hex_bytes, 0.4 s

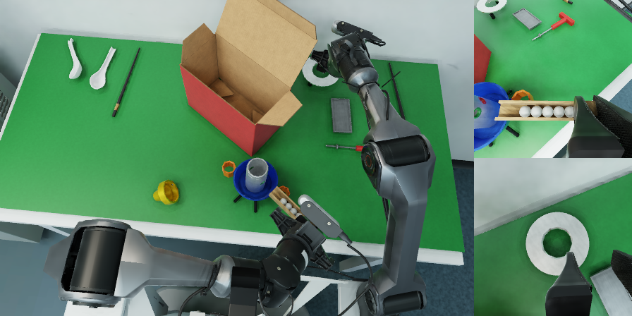R 266 772 561, 19 88 43, 91 1 -42, 47. L 161 729 151, 47 70 54, 70 7 -71, 14. Camera 861, 0 93 38, 100 0 0

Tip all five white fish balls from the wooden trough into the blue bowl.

7FF8078048008008008468058067FA800800800FFF
